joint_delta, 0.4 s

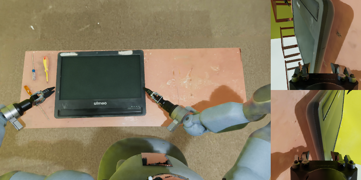R joints 23 57 -121 109 -3 -34 45, 409 12 45, 60 72 -35, 12 35 93, 59. L joints 32 -12 51 -54 59 -34 -69, 395 494 44, 63 -69 -35, -14 34 -93, 56. Camera 163 60 1095, 23 1 -97, 4 -100 0

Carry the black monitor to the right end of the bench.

R478538560452509510455502 L478484485458477506572501
